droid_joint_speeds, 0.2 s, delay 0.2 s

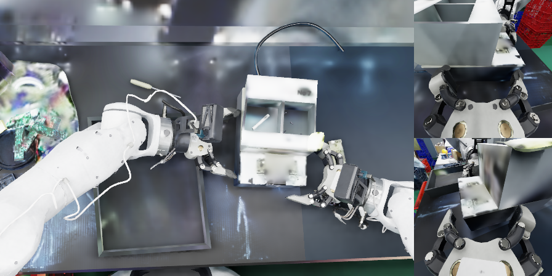R joints -57 -19 31 -80 -60 -43 -46, 400 -261 68, 39 91 -11, 92 -39 4, 120. L joints 11 -86 28 -44 30 -40 39, 449 -146 69, -8 -98 -20, -100 9 0, 120. Camera 285 3 958, 20 -9 -98, -4 -100 9

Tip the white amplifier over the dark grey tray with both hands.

[0.01, 0.14, 0.01, -0.17, 0.11, -0.01, 0.09, 0.00, -0.11, 0.16, -0.03, -0.35, -0.10, 0.13, -0.15, 0.00]
